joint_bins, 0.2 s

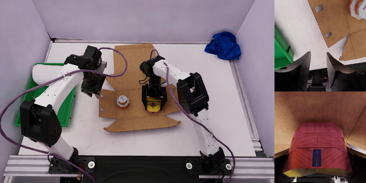R joints 33 136 112 -80 -9 32, 288 -66 26, -28 1 -96, 0 -100 -1, 71. L joints -19 92 82 -67 -1 -3, 288 213 147, 24 -6 -97, -27 -96 0, 31. Camera -178 9 943, 52 1 -85, 1 -100 0

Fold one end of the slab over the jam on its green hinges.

128 133 131 126 126 127 84 128 128 128 128 128 128 89
